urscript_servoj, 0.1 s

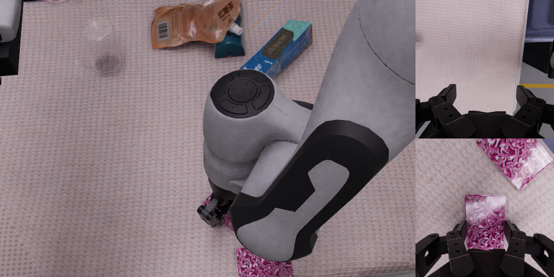R joints 6 15 22 -156 -29 169 148, 315 -29 18, 0 0 -100, -67 74 0, 53. L joints 0 -41 0 -153 0 113 46, 334 255 322, 2 0 -100, -100 1 -2, 85. Camera 5 44 815, 48 -6 -87, -11 -99 0
servoj([0.1030, 0.2620, 0.3926, -2.7242, -0.4993, 2.9413, 2.5908]) # right
rq_move(97) # right
servoj([0.0086, -0.7221, 0.0012, -2.6714, 0.0071, 1.9724, 0.8012]) # left
rq_move(0) # left

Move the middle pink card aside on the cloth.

servoj([0.0636, 0.2203, 0.4808, -2.7277, -0.4138, 2.9012, 2.5543]) # right
rq_move(194) # right
